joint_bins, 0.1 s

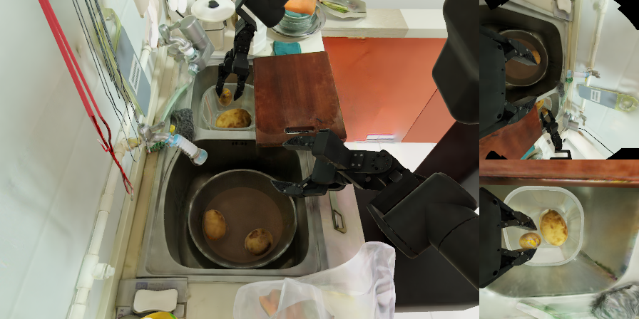R joints -72 -50 112 -71 -22 11 31, 513 -322 125, 22 17 -96, 97 -2 22, 48. L joints -32 77 -75 -141 82 -2 37, 375 116 345, 71 -44 -55, -31 -90 31, 85. Camera 461 522 957, 0 -56 -83, -100 -1 0

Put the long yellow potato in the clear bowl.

129 129 128 129 128 127 128 8 128 128 128 128 128 128 128 204
